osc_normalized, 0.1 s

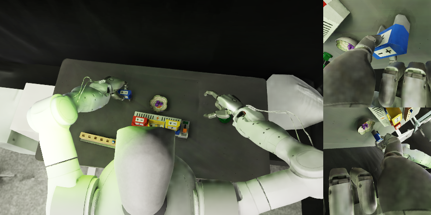R 423 -263 189, 13 62 -78, -99 9 -9, 87, tips -63 -39 201, -64 -143 200, -29 -73 101, -9 -77 96, 10 -85 87. L 533 155 71, -3 -17 -98, 99 -10 -1, 30, tips -46 77 196, -46 117 195, -23 80 98, -2 81 92, 15 86 84. Camera 33 -36 1199, 35 -1 -94, 1 -100 1

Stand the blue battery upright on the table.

[0.000, 0.000, 0.000, 0.000, 0.000, 0.000, -0.91, 0.000, 0.000, 0.000, 0.000, 0.000, 0.000, 0.000, 0.000, 0.000, 0.000, 0.000, 0.000, 0.000, 0.000, 0.000, -0.002, 0.001, 0.004, 0.003, 0.012, 0.003, -0.22, -0.003, -0.006, 0.002, -0.002, 0.006, 0.002, 0.000, 0.000, 0.000, 0.000, 0.000, 0.000, 0.000, 0.000, 0.000]
